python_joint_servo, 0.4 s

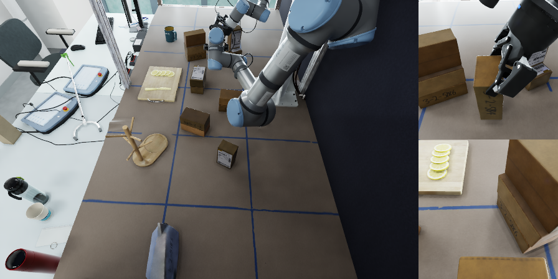R joints 21 -85 126 -83 74 77, 401 -277 153, 50 -1 -86, -4 -100 -1, 84. L joints -30 -138 -85 -139 -119 0, 397 -125 213, -1 -70 -71, -100 1 0, 87. Camera 408 1111 1003, 1 -57 -82, -100 -3 1
right.servo_j([0.373, -1.482, 2.197, -1.442, 1.296, 1.344])
right.gripper.move(0.084)
left.servo_j([-0.516, -2.410, -1.480, -2.424, -2.083, 0.005])
left.gripper.move(0.087)

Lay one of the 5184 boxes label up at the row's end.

right.servo_j([0.508, -1.519, 2.266, -1.635, 1.420, 1.111])
right.gripper.move(0.044)
